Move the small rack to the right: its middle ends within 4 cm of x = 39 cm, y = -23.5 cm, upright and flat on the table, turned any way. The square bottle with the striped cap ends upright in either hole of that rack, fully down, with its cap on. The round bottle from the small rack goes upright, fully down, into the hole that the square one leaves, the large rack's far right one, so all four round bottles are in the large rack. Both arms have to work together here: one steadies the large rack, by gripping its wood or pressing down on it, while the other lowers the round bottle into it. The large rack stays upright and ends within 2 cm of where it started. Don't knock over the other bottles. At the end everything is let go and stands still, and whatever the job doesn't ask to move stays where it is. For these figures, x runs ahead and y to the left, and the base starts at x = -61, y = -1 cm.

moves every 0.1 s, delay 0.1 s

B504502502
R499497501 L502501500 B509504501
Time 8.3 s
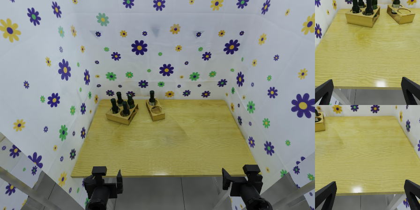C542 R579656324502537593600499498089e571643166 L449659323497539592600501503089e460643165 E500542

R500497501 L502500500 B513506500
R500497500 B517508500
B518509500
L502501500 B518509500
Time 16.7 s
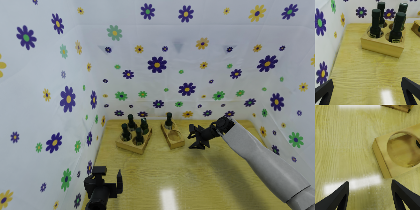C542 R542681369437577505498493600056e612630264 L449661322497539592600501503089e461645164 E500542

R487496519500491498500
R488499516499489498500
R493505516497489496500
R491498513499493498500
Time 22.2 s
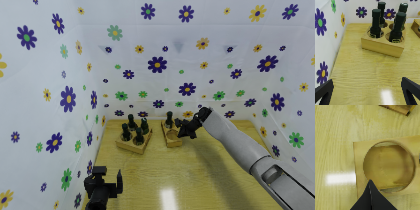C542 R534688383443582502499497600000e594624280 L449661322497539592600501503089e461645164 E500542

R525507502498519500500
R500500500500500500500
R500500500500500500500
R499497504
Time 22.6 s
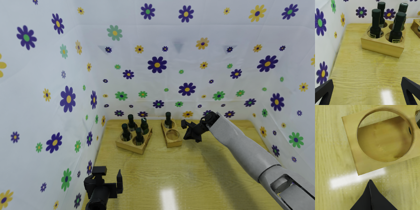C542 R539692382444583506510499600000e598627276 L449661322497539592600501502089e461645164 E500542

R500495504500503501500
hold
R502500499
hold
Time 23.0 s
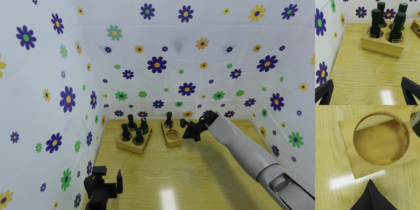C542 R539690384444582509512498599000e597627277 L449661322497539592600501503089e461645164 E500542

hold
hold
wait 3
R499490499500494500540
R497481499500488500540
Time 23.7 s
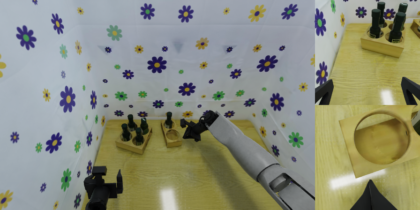C542 R539690382443582506510500600008e597626278 L449661322497539592600501503089e461645164 E500542

R487482499501485500540
R476485500502485501528
R469495497501485501514
R465503493500485501506
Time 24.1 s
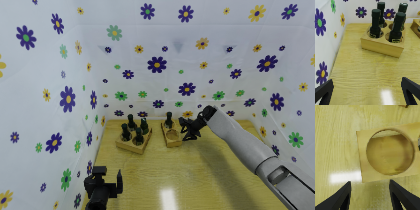C542 R533684382442582495489498599055e594623282 L449661322497539592600501503089e461645164 E500542

R470512494500492500500
R478515497
R485516498
R491514498
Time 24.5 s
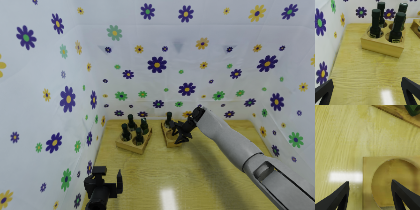C542 R523689379443581490482499598055e587623284 L449661322497539592600501503089e461645164 E500542

R492511498
R492509498
R491509498
R491509498
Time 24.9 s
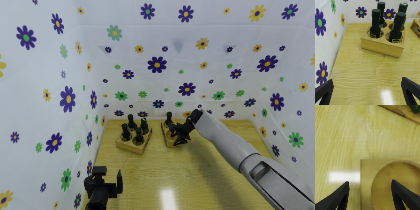C542 R522692379443582491482499598055e585623284 L449661322497539592600501503089e461645164 E500542

R493508498
R493507498
R494507499
R496505499
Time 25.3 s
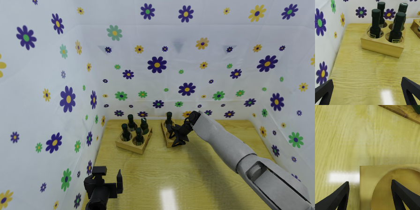C542 R520695379443582491482499598055e583623285 L449661322497539592600501503089e461645164 E500542

R497502499
R498500500
hold
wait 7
R499502499500500500460
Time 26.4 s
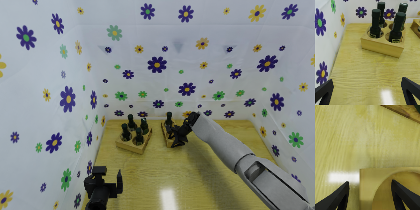C542 R520695379443582491482499598049e582623285 L449661322497539592600501503089e461645164 E500542

R497503499500500500460
R498503499499500500460
R498502499499499500477
R499501500500499500478
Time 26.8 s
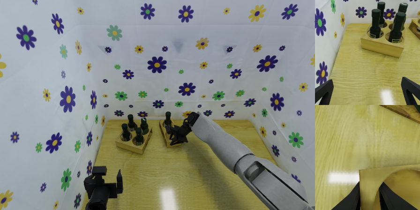C542 R519695379443582490482499598023e582623285 L449661322497539592600501503089e461645164 E500542

R499501499500500500478
R499501499500500500478
hold
R500502499
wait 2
R499490500
R499479500
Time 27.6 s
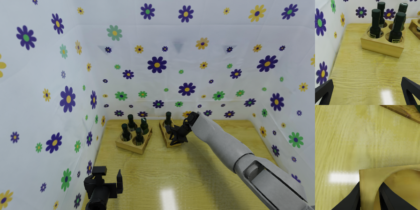C542 R519695379443582490482500598023e582623285 L449661322497539592600501503089e461645164 E500542

R500482500
R502487503
R503489508
R501489507
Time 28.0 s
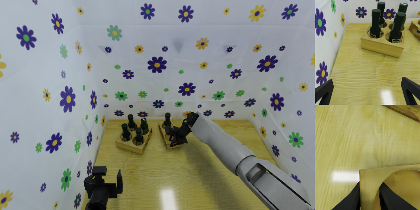C542 R519695376445582488481502598023e583624283 L449661322497539592600501503089e461645164 E500542

R500489507
R500490507
R500491506
R500493505
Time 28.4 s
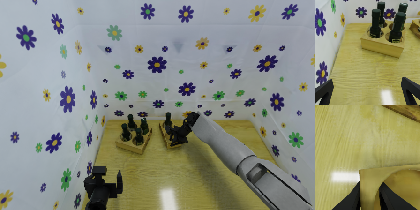C542 R519694376444582488481501598023e584624284 L449661322497539592600501503089e461645164 E500542

R500494504
R500497502
hold
hold
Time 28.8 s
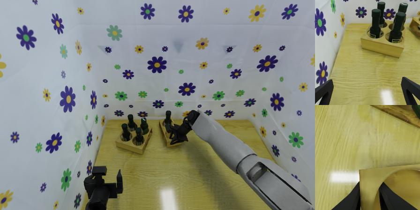C542 R519692378444582489482500598023e584624284 L449661322497539592600501503089e461645164 E500542

hold
R511500504500508500490
R522499508500515500490
R532501509500520500490
R538506505499520499490
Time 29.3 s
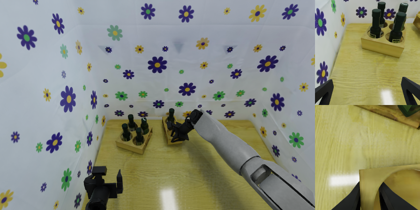C542 R524689382442581499498499600023e588626281 L449661322497539592600501503089e461645164 E500542

R534508502499520499490
R530508500499519499490
R527506500500519500490
R527504501500519500490
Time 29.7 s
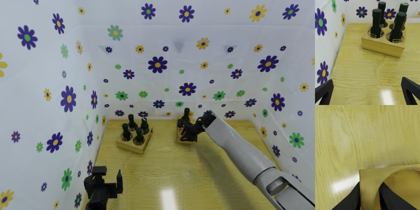C542 R537690384444582515526500597023e596630273 L449661322497539592600501503089e461645164 E500542

R528505502499519499490
R530506502499519499490
R530506505500520499490
R529506507499520499490
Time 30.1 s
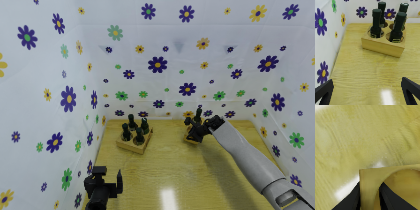C542 R548690387451581531552499586023e599634267 L449661322497539592600501503089e461645164 E500542

R527507508499519500490
R526505511499519500490
R524504512500519500490
R523504512499518500490
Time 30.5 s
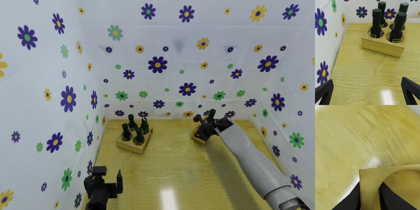C542 R562690394463582544576500565022e597637263 L449661322497539592600501503089e461645164 E500542

R512505506499510500490
R511507504499509499490
R514506505500511499490
R516507506499512499490
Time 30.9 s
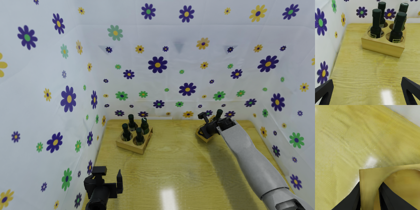C542 R567690397469581549584500554022e594638263 L449661322497539592600501503089e461645164 E500542

R508507501499506500490
R505510500499504499490
R505510501500504499490
R505511501500505499490
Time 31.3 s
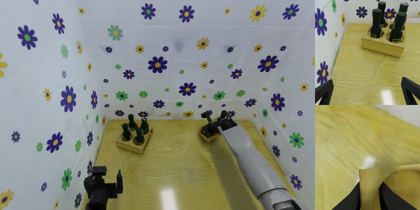C542 R571693399473582551589500546022e591639263 L449661322497539592600501503089e461645164 E500542

R504510500500504499490
R502508499
R500508499
R500508499
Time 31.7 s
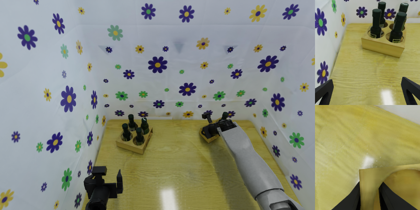C542 R572695399474582552590500544022e589639263 L449661322497539592600501503089e461645164 E500542

R501508499
R500508499
R501507498e494501500
R501506498
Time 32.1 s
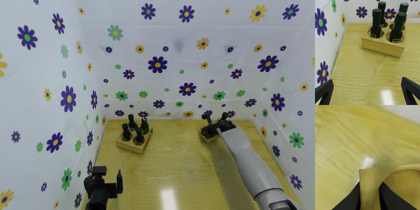C542 R572695400475581553590500544022e588639263 L449661322497539592600501503089e461645164 E500542

R500507497
R499507496
R499507496
R499507496
R500506497
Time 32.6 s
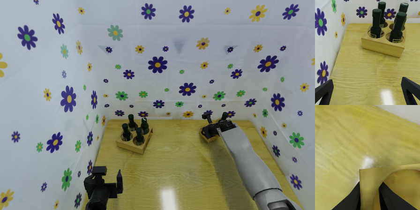C542 R572695400475581553590500544022e588639263 L449661322497539592600501503089e461645164 E500542

R500504497
R501502498
R501502499
R501503499
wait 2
R500500499499500500529
R500500500499500500529
R500500500500500500525
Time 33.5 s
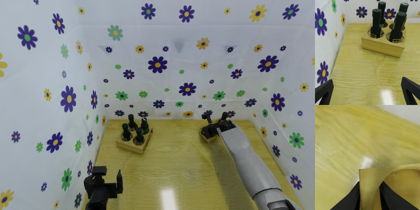C542 R572696400476582553590498544044e587639264 L449661322497539592600501503089e461645164 E500542

R499500499500500501506
hold
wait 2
R504486491503498502500
R508472482506497503500
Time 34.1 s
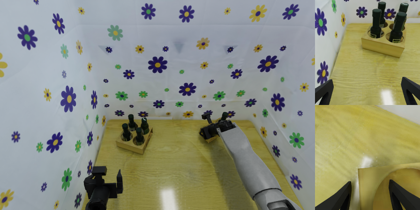C542 R571694399474581553589499545049e589640261 L449661322497539592600501503089e461645164 E500542

R510471479507497503500
R514478482506498502500
R498484487504497502500
R484486491503496501500
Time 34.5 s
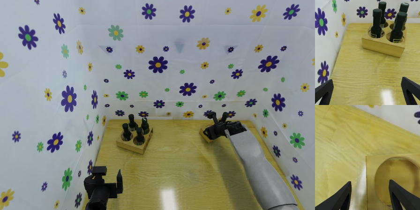C542 R575684392469575559588499547049e594643253 L449661322497539592600501503089e461645164 E500542

R470486496502495501500
R464487499501495502500
R462488501501495502500
R462487502501495501500
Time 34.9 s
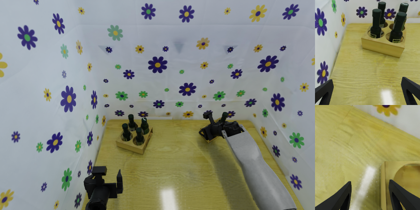C542 R563681391464574557585500553049e592644252 L449661322497539592600501503089e461645164 E500542

R462485503502495501500
R463485505502495501500
R463487504502495501500
R463487503502495501500
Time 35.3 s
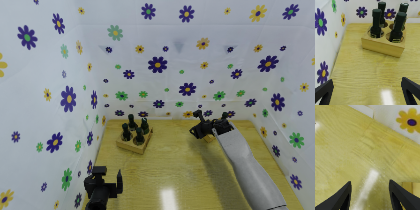C542 R548677391459572556581500559049e588644254 L449661322497539592600501503089e461645164 E500542

R464487503502495502500
R463486503502495502500e480499507
R463486504502496501500e479499508
R460486504502495501500
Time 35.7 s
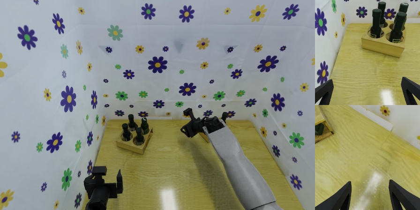C542 R535673391455571555577500564049e582644256 L449661322497539592600501503089e461645164 E500542

R461487503502495501500
R464486504502496502500
R465487504502496502500
R463488504502495501500
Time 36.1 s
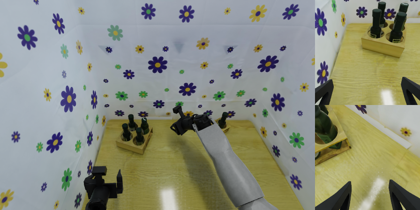C542 R520669392450569553573501568049e576643259 L449661322497539592600501503089e461645164 E500542

R462487504502495501500
R463485504502495501500
R463485504502495501500
R464487503502495501500
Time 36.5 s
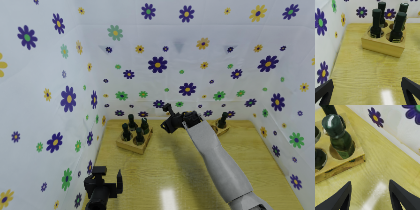C542 R506666392446567550568500573049e570641262 L449661322497539592600501503089e461645164 E500542

R477491503502497501500
R480491502501497501500
R480493502501497500500
R481492503
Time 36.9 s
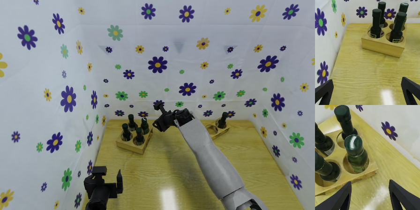C542 R498664392443566548565500576049e566640265 L449661322497539592600501503089e461645164 E500542

R484492503502498501500
R486493502
R489495502
R491496502500499500500
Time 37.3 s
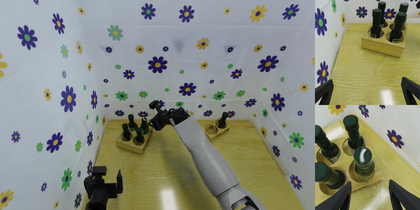C542 R492662392441565548563500578049e563639266 L449661322497539592600501503089e461645164 E500542

R491495503
R491494503501498500500
R491494502
R492495501
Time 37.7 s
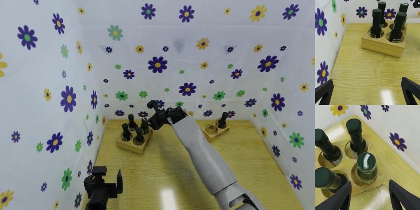C542 R489661393440565547562500579049e562638267 L449661322497539592600501503089e461645164 E500542

R493496502
R496497502
R498497502e503498503
R500497502
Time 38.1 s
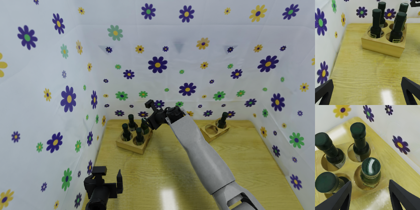C542 R487661393440565547562500579049e561638268 L449661322497539592600501503089e461645164 E500542

R501497502
R503498503
R503498503
R502498502
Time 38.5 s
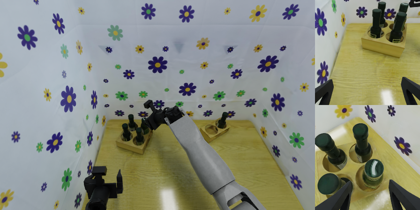C542 R486660392440565547561500579049e561637268 L449661322497539592600501503089e461645164 E500542

R501498501
hold
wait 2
R494506506
R489510511501499500500
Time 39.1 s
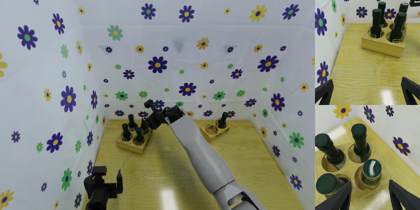C542 R487661393440565547561499579049e561637269 L449661322497539592600501503089e461645164 E500542

R486511511
R488504506
R490503505
R491503505
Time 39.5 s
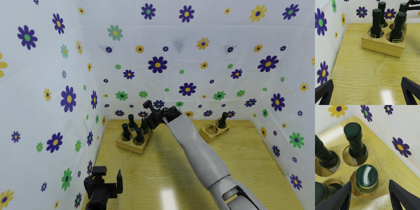C542 R484664397440565547561499579049e558635272 L449661322497539592600501503089e461645164 E500542

R491504505e500494508
R491503504e502494508
R493503504
R498503506
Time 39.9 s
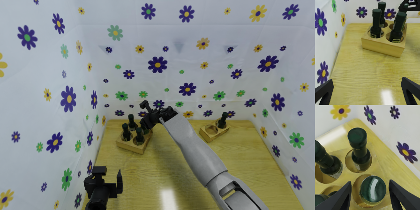C542 R480666399440565547561498580049e557633274 L449661322497539592600501503089e461645164 E500542

R495503505
R494502503
R494499501
R496498499e503499502
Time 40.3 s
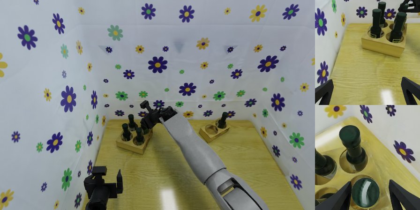C542 R480668400440565547561499579049e557632275 L449661322497539592600501503089e461645164 E500542

R497498499e504499502
hold
hold
hold
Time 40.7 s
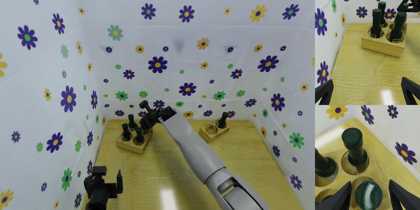C542 R480668400440565547561499579049e557631276 L449661322497539592600501503089e461645164 E500542

hold
R499500500500500501465
R500500500500500501465
R500500500500500500478
R501500500500500500484
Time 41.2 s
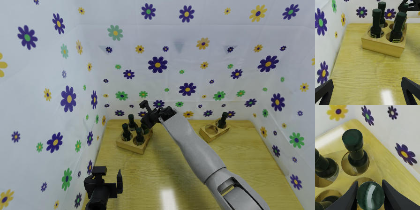C542 R479668400439564547561499579031e557631276 L449661322497539592600501503089e461645164 E500542

R501500500500500500484
R501501500500500500484
R500484500
R498467500
R495452501
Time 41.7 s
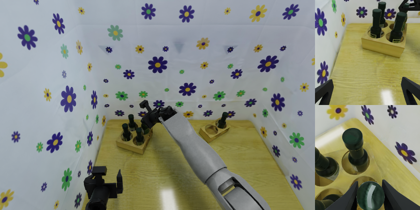C542 R480665399440566546561500579031e558631276 L449661322497539592600501503089e461645164 E500542

R494444504
R501454504
R508467503502501501490
R523486500501503501490
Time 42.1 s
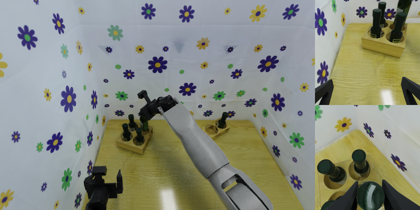C542 R481648400440565548561499579031e562631277 L449661322497539592600501503089e461645164 E500542

R533496498500504501490e525508493
R538500497500505501490e528510490
R541504496500505500490
R538500497501505500490
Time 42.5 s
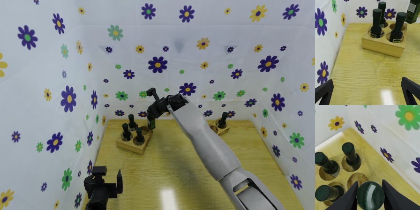C542 R495648400444565551566499575031e569633275 L449661322497539592600501503089e461645164 E500542

R534499495500504501490
R533497496500504501490
R535497497501504501490
R536498497501505500490
